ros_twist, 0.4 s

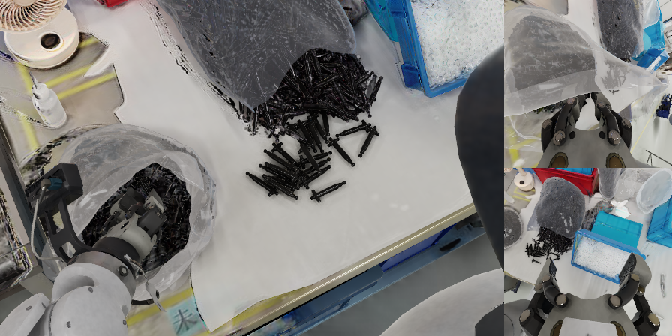R 450 -333 259, 75 24 -62, 31 -95 1, 121. L 420 183 104, 63 -54 -56, -13 -78 61, 6. Camera 91 210 843, 38 -20 -90, -47 -88 0

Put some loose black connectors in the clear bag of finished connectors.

right_twist: {linear: {x: 0.000, y: 0.000, z: 0.000}, angular: {x: 0.00, y: 0.00, z: 0.00}}
right_gripper: {position: 0.121}
left_twist: {linear: {x: 0.046, y: -0.034, z: -0.016}, angular: {x: -0.08, y: -0.14, z: 0.05}}
left_gripper: {position: 0.000}
